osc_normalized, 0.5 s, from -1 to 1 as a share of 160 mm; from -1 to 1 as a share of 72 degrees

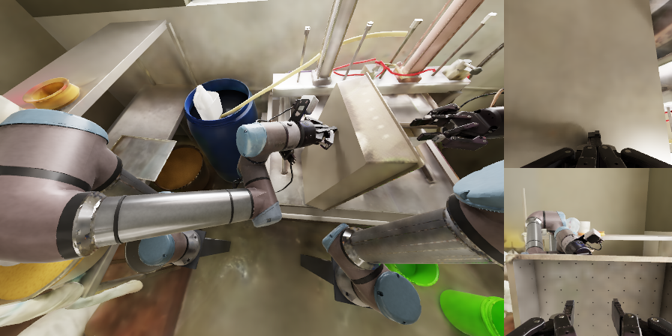R 413 -390 442, -6 98 -17, 100 6 0, 46. L 431 -180 402, 50 -79 -34, 84 54 0, 0. Camera 71 -4 768, 46 15 -88, 16 -98 -8

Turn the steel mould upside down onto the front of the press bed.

[0.007, 0.004, -0.005, 0.000, 0.000, 0.000, -0.04, 0.002, -0.118, 0.021, -0.002, 0.000, -0.002, 1.00]
